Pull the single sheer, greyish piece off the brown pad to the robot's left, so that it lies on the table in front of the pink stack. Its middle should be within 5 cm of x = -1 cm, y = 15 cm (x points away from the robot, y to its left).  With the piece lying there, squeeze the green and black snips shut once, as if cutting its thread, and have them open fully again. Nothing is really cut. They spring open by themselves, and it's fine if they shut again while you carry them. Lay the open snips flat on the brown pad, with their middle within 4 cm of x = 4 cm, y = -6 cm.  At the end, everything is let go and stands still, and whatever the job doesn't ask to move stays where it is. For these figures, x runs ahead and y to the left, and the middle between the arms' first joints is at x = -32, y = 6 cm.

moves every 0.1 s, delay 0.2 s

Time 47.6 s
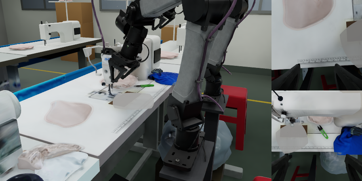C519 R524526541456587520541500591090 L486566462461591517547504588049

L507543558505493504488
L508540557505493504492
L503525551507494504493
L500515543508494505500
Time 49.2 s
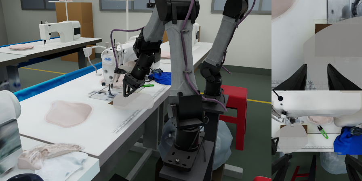C519 R524526541456587520541500591090 L491588489456588518541501591031

hold
L503512503497501494500
L506524506495501489500
L507532506494501487500
L511534501493501486500
L509528497495500489500
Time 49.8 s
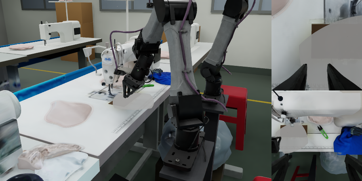C519 R524526541456587520541500591090 L492593493461590516542502591031

L506523496498499492500
L500514487499499495500
L496509479500499496500
L491508462499500496500
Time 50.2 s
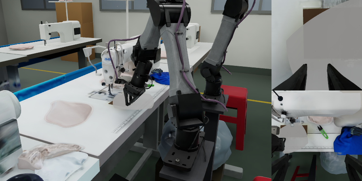C519 R524526541456587520541500591090 L493599493466593514542502591031

L488507446497500496500
L486507435495501496500
L487507434495502496500
L490507435496504495500
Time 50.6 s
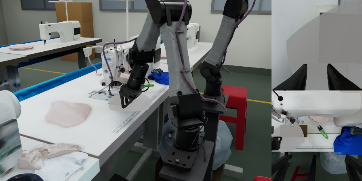C519 R524526541456587520541500591090 L487600483465593515539500592031

L491507437497505495500
L491507437497505495500
L492507439497505496500
L494506443497506496500
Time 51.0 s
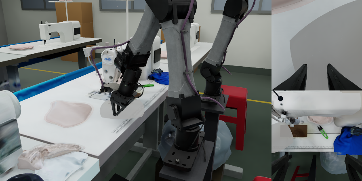C519 R524526541456587520541500591090 L480600464465593514537500593031

L496506447497506496500
L500506457497507495500
L503506465498507495500
L508506479499507495500
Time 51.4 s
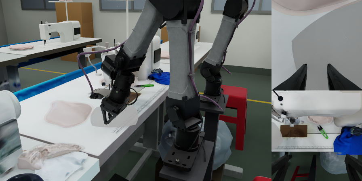C519 R524526541456587520541500591090 L475600448465593512536501593031

L511506487499506496500
L513506492499505496500
L513506493499504496500
L513506493499503495500
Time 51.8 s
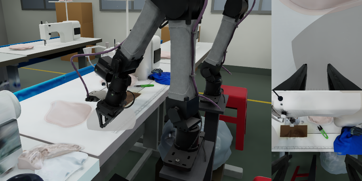C519 R524526541456587520541500591090 L473600445466593513539501592031

L513506493499503495500
L513506492499502495500
L511506493498501496500
L509505494498501496500
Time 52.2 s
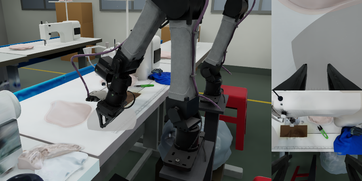C519 R524526541456587520541500591090 L474600444466593514541501591031

L507505496498500497500
L507505496498500497500
L506504496498500497500
L506504496498500497500
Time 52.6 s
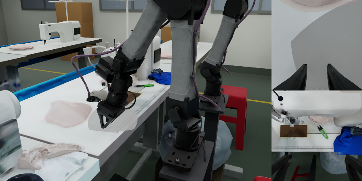C519 R524526541456587520541500591090 L474600444467593515541500591031

L506504496498500497500
L506504496498500497500
L506504496498500497500
L506504496498500497500
L506504496498500497500
L506504496498500497500
L506504496498500497500
L506504496498500497500
R499513504500496501496 L493492505499500499500
R498526508500493501500 L480480515500500500500
R496549514500486502488 L479461515501500502516
R493559519501481505490 L477443516504500507516
R489566522503476508485 L477424515506499511529
R484565525504472510490 L478412514508499513520
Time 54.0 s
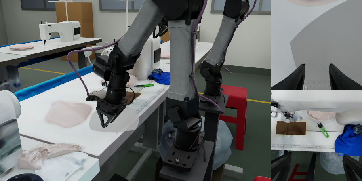C519 R525542545458590513535502594078 L476596444475596509542502591046

R479566526505470512485 L478412514508499514527
R478568528505469512490 L481417512507499513517
R480568526505470512486 L484433509506499511517
R481564526506471512491 L483444508505499511508
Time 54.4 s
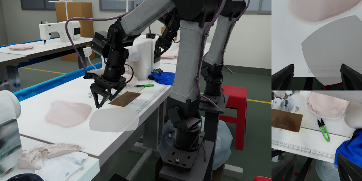C519 R524567552453588501514507599059 L474575445471595513542501591082

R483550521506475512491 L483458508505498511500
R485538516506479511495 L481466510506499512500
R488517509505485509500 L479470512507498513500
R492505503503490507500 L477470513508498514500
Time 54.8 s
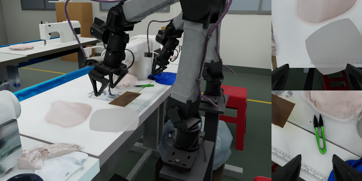C519 R521588559449585491491506599047 L475568444473596511542502591089

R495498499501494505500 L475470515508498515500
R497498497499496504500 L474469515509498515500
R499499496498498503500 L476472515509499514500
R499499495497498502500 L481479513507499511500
